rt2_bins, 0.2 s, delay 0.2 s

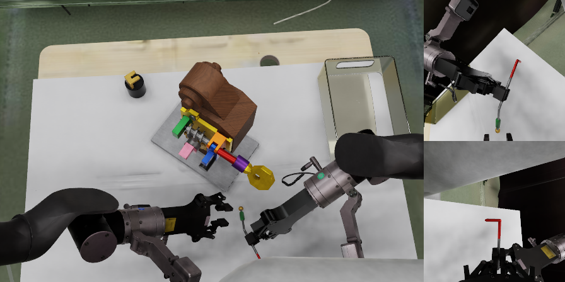R 210 -14 115, -48 77 -41, 7 50 86, 3. L 258 40 92, 16 -84 -53, -74 25 -62, 27. Camera 112 64 964, 32 -1 -95, -3 -100 0

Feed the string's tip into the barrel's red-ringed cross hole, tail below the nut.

0 127 132 129 129 131 122 255 128 128 128 128 128 128 162
